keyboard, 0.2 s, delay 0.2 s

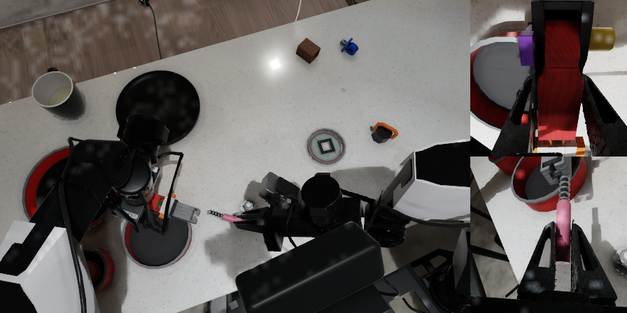R 13 621 79, -90 44 4, 28 49 83, 12. L -187 630 125, -20 98 2, 29 4 95, 34. Camera 718, 0 95 32, 100 0 0

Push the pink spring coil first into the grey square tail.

R> a2 r1 s1 x12 L> a1 x34
